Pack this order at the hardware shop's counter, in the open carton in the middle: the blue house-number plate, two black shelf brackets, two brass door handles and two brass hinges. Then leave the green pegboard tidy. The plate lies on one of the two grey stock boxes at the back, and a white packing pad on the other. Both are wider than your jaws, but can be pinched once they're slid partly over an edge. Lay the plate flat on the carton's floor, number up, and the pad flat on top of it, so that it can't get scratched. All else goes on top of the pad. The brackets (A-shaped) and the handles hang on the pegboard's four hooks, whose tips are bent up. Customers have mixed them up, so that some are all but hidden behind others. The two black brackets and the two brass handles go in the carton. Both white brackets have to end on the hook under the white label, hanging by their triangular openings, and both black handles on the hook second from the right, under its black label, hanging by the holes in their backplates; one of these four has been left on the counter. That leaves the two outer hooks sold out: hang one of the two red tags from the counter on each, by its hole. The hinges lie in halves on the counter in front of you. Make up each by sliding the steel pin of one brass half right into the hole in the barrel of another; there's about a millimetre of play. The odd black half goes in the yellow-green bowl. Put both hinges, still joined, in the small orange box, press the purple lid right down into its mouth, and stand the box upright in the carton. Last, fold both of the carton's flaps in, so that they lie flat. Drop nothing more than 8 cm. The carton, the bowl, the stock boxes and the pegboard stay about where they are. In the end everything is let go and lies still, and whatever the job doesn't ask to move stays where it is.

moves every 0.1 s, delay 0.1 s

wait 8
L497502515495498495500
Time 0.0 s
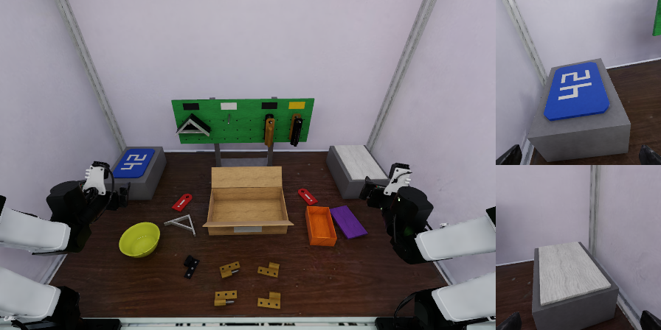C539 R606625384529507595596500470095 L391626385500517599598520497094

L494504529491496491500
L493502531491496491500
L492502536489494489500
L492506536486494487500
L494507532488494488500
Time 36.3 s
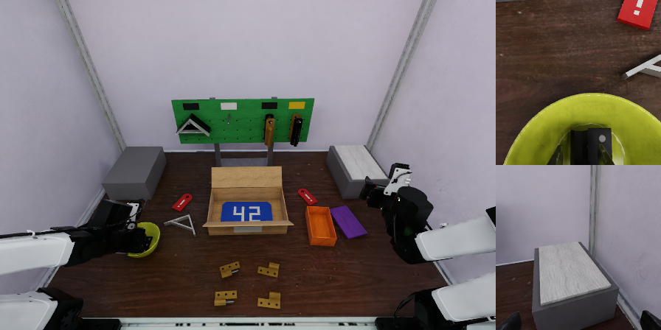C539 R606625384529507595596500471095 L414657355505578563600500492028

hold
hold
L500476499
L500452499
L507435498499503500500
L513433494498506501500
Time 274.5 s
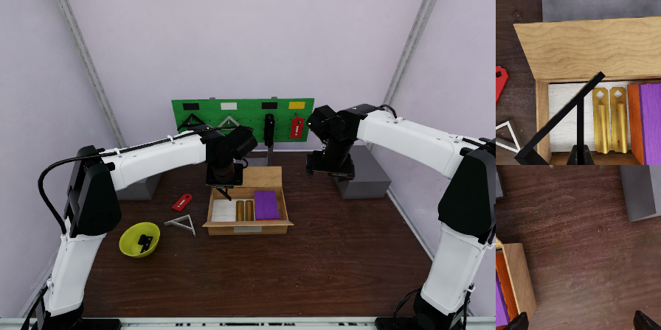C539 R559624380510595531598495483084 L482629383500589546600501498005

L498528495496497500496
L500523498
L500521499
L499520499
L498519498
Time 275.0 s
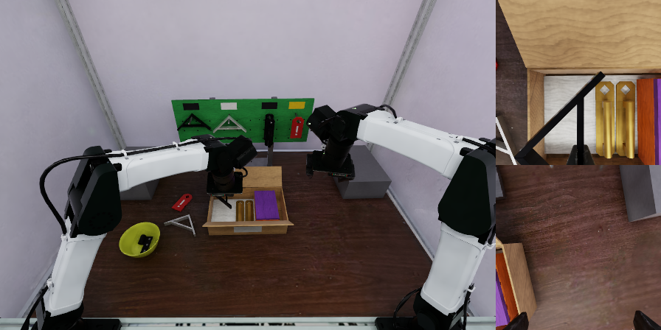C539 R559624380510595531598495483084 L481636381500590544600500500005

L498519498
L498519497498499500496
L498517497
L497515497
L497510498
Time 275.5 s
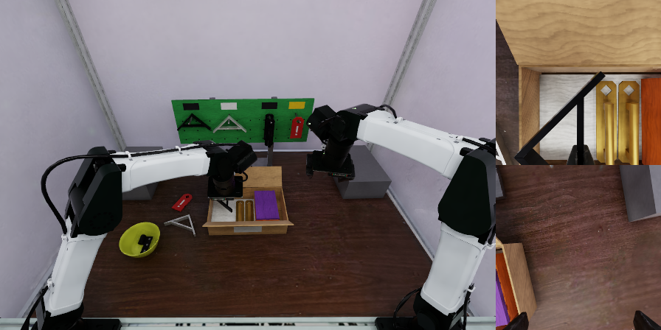C539 R559624380510595531598495483084 L482640381501590543600499501005

L497508498
L496508498
L496508497
L496507497
L497505498
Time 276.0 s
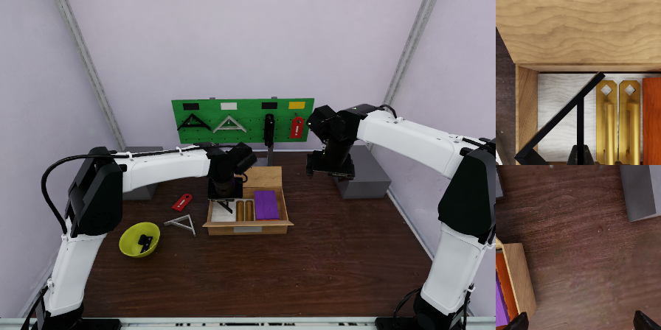C539 R559624380510595531598495483084 L482641381501590543600499501005

L498503499
hold
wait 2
L500512499501500500496
L501523498502499500496
L501521499
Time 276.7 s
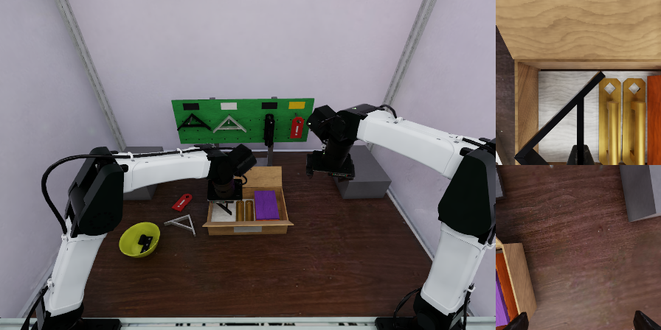C539 R559624380510595531598495483084 L481644380500591542600500501005

L504518502504499499496
L506513505505500498496
L505513504505500498496
L503508504504500499496
L504506505504500499496
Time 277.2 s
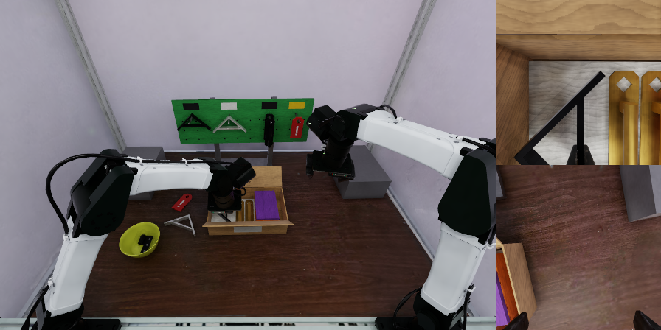C539 R559624380510595531598495483084 L480653379500591542600499502005

L503505505504500499496
L502506504503500500496
L501508503
L501508503
L501508503
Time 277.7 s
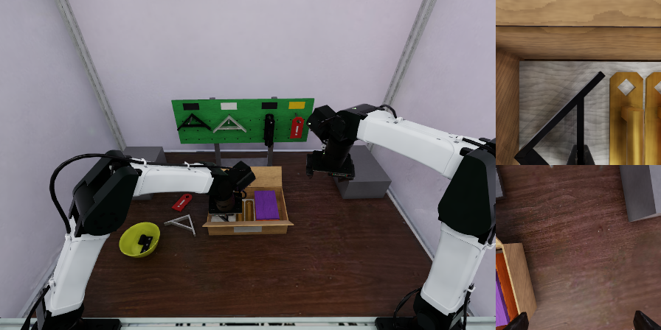C539 R559624380510595531598495483084 L481656379501590543600498502005

L501505503
L501502503
L501499503
L500498502
L500497502
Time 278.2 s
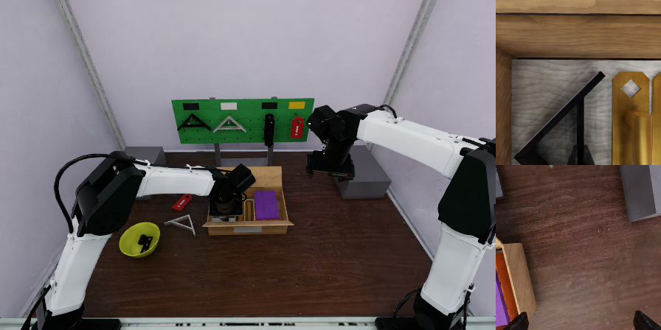C539 R559624380510595531598495483084 L481658379501590543600498502005

L500498502
L500497502
L500497502
L500498501
L500498501
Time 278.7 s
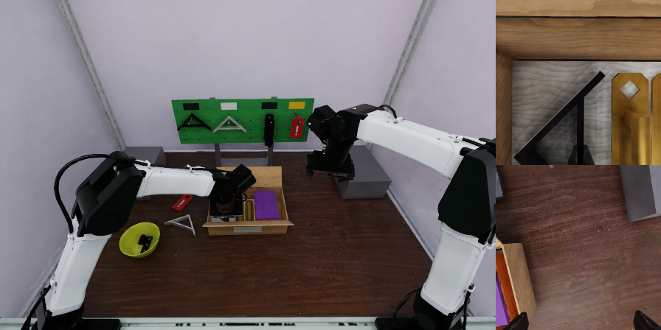C539 R559624380510595531598495483084 L481658380500590544600499502005

hold
hold
L500499500500500500517
L500499500500500500517
L501499500500500500515
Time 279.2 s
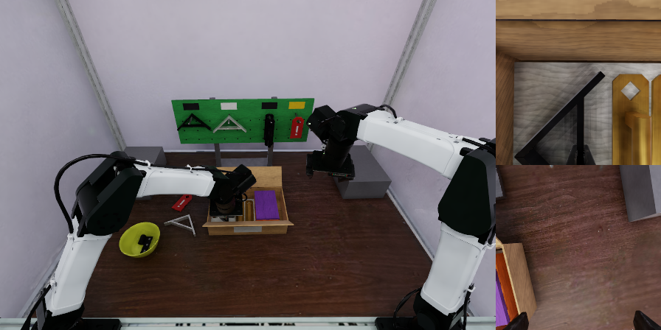C539 R559624380510595531598495483084 L481658380500590544600499502012

hold
hold
hold
L500475500
L500451501
L498431502502501501500
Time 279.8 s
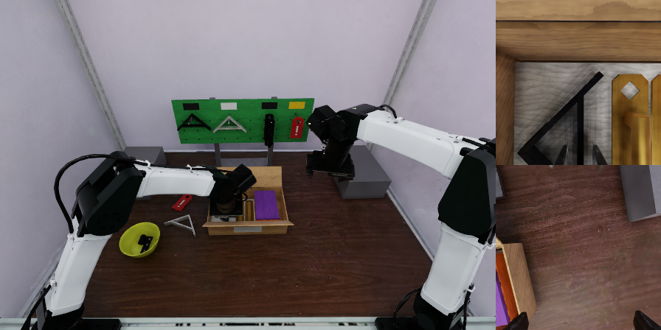C539 R559624380510595531598495483084 L481657380499590544600500502020

L494419501503503503500
L483433501507507509500
L475450503510511514500
L470469504512514519500
L469479507513516521500
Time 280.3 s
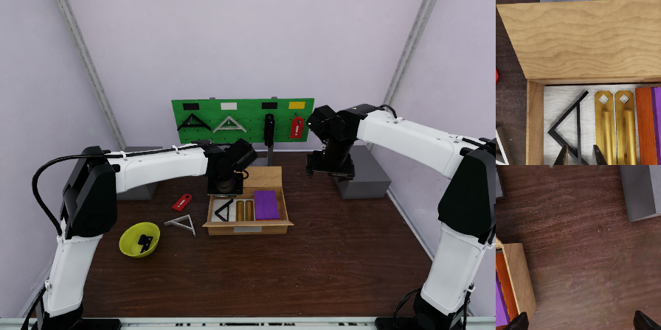C539 R559624380510595531598495483084 L481635383499585552600503497020

L471481511514517521500
L475477515517518519500
L478472518519518518500
L480469519520518517500
L480468522520517516500
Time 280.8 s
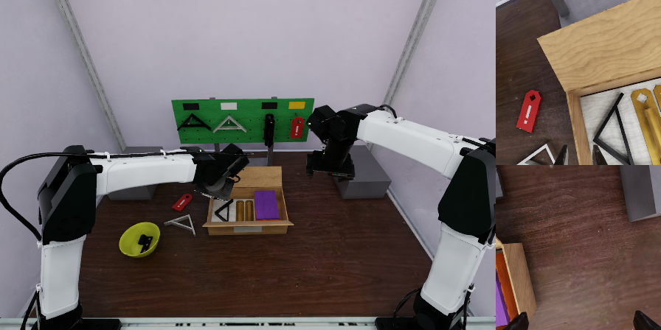C539 R559624380510595531598495483084 L472632384491576564593530479020

L479469523520517516500
L478469524520516516505
L478469524520516516505
L481468523521516516500
L481467523521517516500
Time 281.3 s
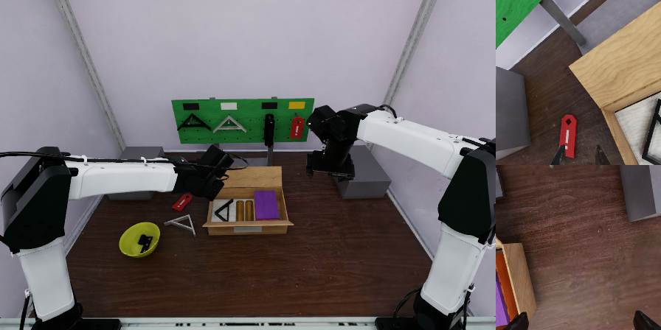C539 R559624380510595531598495483084 L465627388491563577581550468024

L482466523521517516500
L482464523522517515500
L483463522522517515500
L485464521522518515500
L487464520521519514500
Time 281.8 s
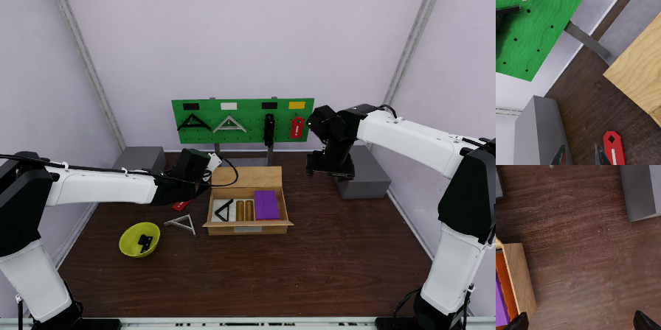C539 R559624380510595531598495483084 L455622394496544590558574466024

L489464519521520514500
L489463518522521514500
L490462517522522514500
L490461515522522514500
L491460514523523515500
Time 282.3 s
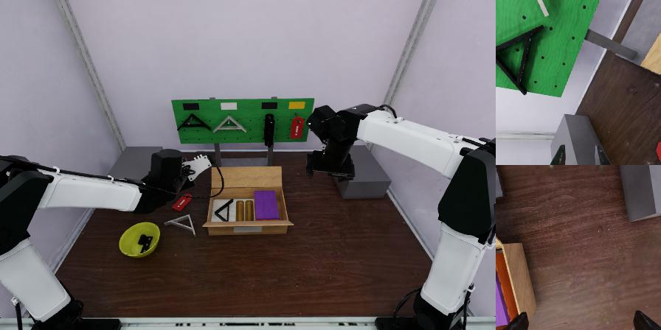C539 R559624380510595531598495483084 L447618400505529596536589471024

L492460512523523515500
L493461511523523515500
L493462510523524516500
L494464508523523516500
L499470503518520512500
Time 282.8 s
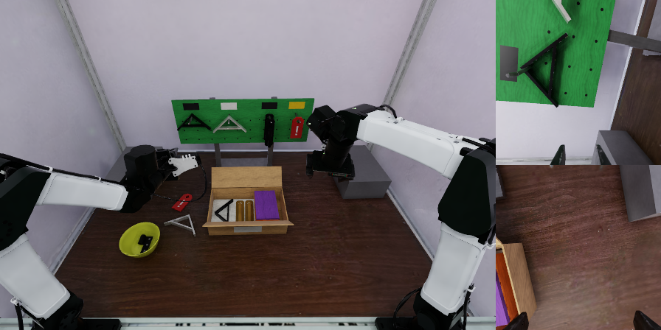C539 R559624380510595531598495483084 L440611406520514597513598483024

L507479504514516509505
L512487505511514507505
L511491509509511505500
L506491511508509504500
L505485512509507502500
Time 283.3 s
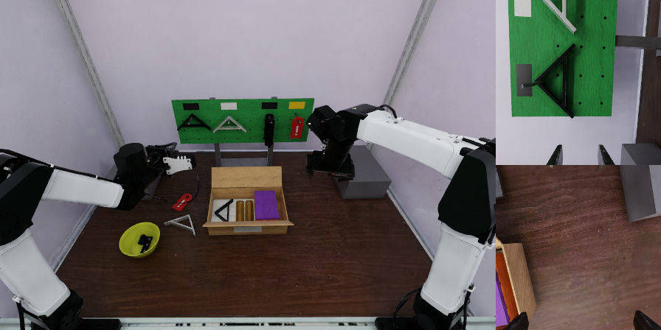C539 R559624380510595531598495483084 L440609409532508594501600491028

L505481511510507501500
L505482511510507501500
L504484510509507502500
L503484507508506501500
L503483504507505500500
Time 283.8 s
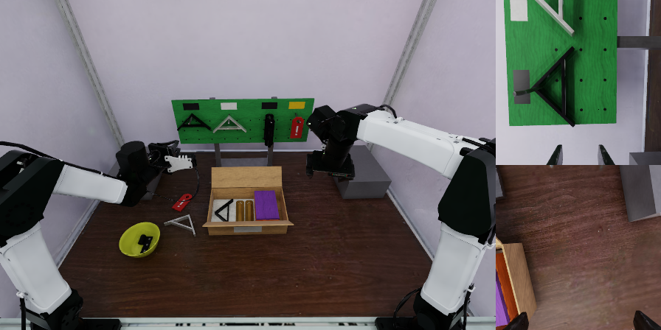C539 R559624380510595531598495483084 L440609413535506593498600495028

L503483502507504500500
L503484502506504499500
L502484502506504499500
L502484502506504499500
L502486502505503499500
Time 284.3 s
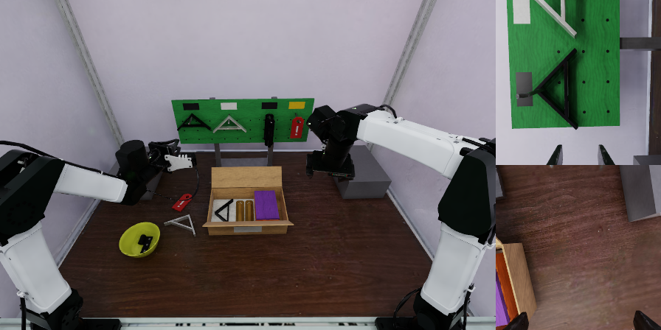C539 R559624380510595531598495483084 L441608413537504593497600496028

L501492501504502500500
L501497500
hold
L499502500
L499502500
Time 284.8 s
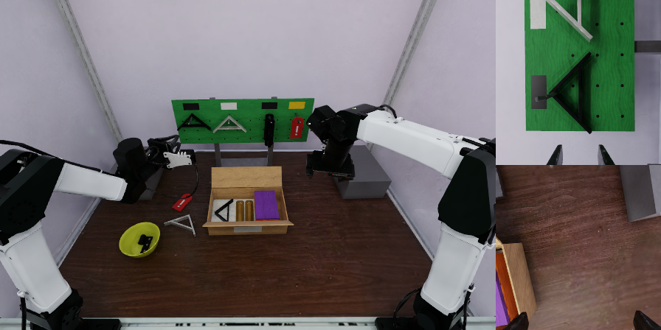C539 R559624380510595531598495483084 L441605413540499592498600501028

L499503500
L499503500
L499503500
L499502500
L499502500
L499502500
L503503509
L507503518
L511503527
L513501529
L514501528
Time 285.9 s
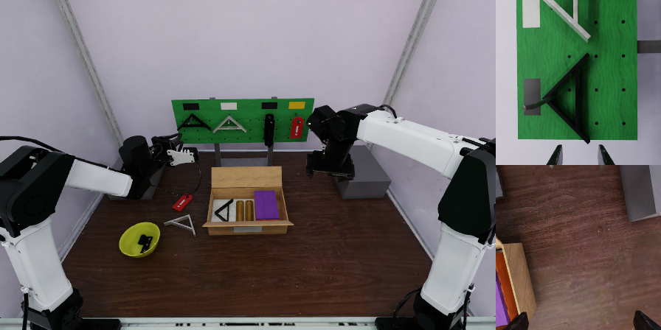C539 R559624380510595531598495483084 L443605419540499592498600502028

L514503528
L513504526
L513506523
L512506519
L510505511
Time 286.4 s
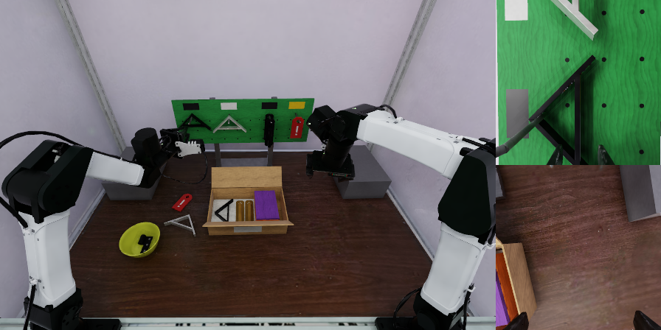C539 R559624380510595531598495483084 L446605430539498592498600503028

L508504505
L506503500
L506502500
L506502500
L507500503
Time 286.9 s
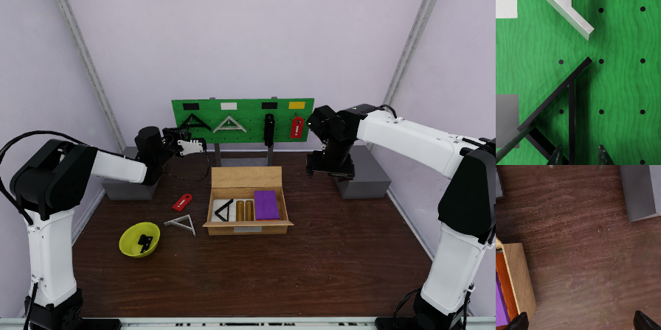C539 R559624380510595531598495483084 L446606432539499592498600502028

L508499506
L507499507
L505499510499500500491
L505497511499499500491
L504497508499500500494
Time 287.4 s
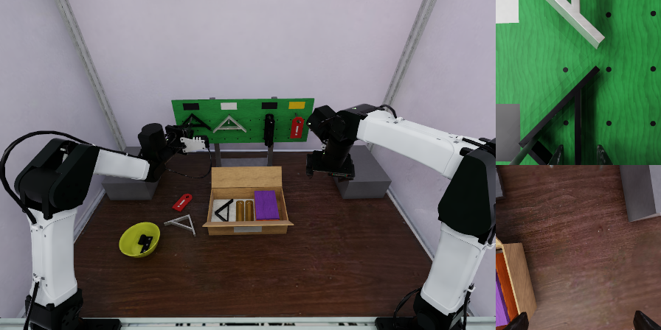C539 R559624380510595531598495483084 L449605435539499592498600502024

L503499504
L502502501
L502503500
L502502500
L502501500
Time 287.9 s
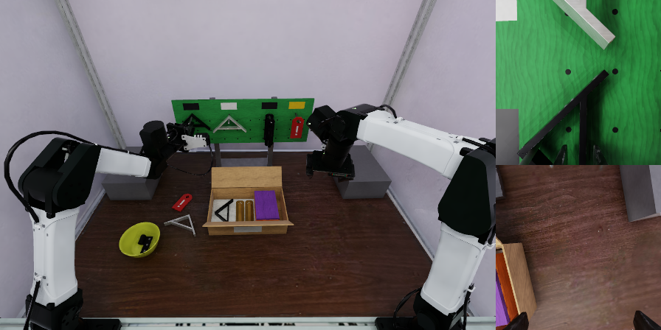C539 R559624380510595531598495483084 L449604436539499592498600502021

L502501500
hold
hold
hold
hold
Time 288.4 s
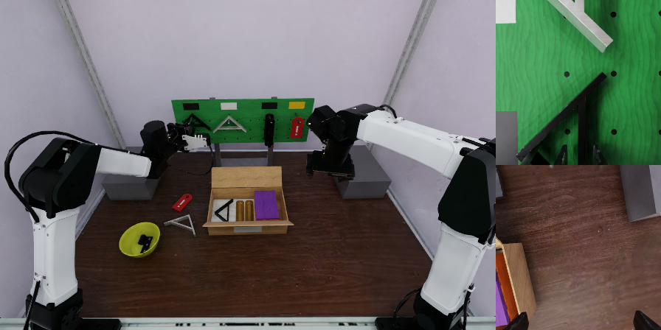C539 R559624380510595531598495483084 L450604436539500592498600501021

L500500500500500500479
L500499500500500500479
L500500500500500500491
L498502500
L498501500
